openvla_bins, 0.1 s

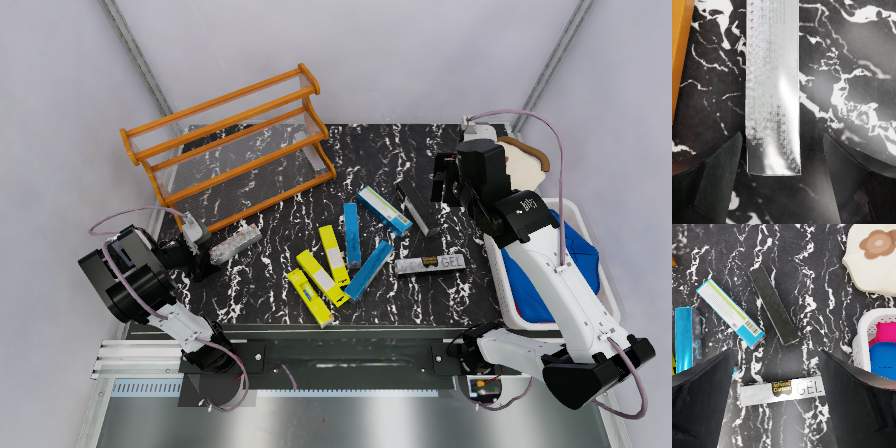R 245 -84 784, 2 -45 89, 100 1 -2, 68. L -339 94 1010, 67 -13 73, 60 67 -44, 67. Camera 941, -2 -51 -86

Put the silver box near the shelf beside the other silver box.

128 128 128 128 128 128 205 129 129 128 128 128 128 203
